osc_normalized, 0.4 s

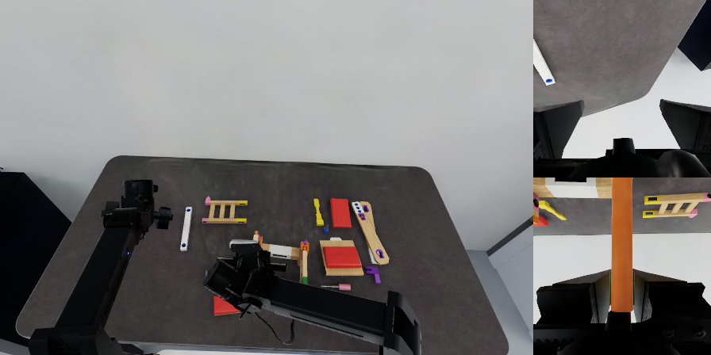R 299 76 192, 88 -5 -47, 5 100 0, 12. L 378 418 200, 52 46 -73, -20 89 42, 86. Camera -55 41 886, 66 1 -75, 4 -100 2

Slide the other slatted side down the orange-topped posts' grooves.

[0.032, -0.005, 0.001, 0.002, 0.000, -0.027, 1.00, 0.000, 0.000, 0.000, 0.000, 0.000, 0.000, -1.00]
